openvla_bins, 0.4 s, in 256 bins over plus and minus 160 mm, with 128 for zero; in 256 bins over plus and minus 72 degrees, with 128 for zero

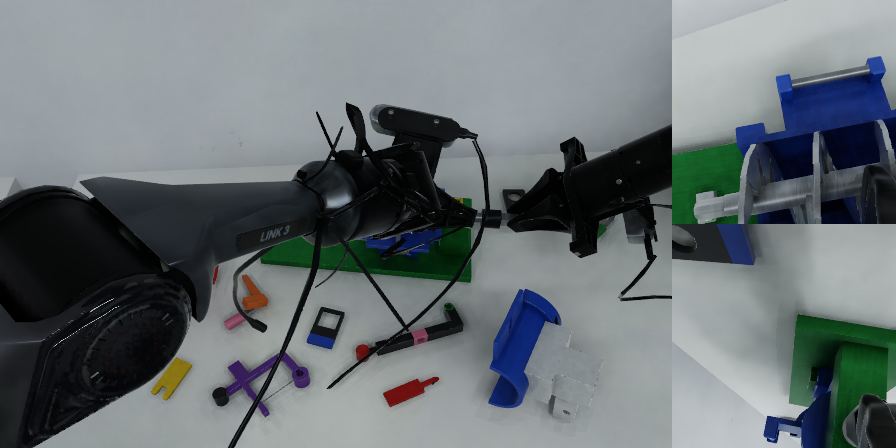R 216 -7 653, -64 34 69, -15 82 -55, 11. L 86 -22 654, 16 0 99, 95 27 -16, 4. Camera 547, -5 -69 -72

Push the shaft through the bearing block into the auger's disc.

129 129 128 128 128 128 0 128 128 128 128 128 128 0
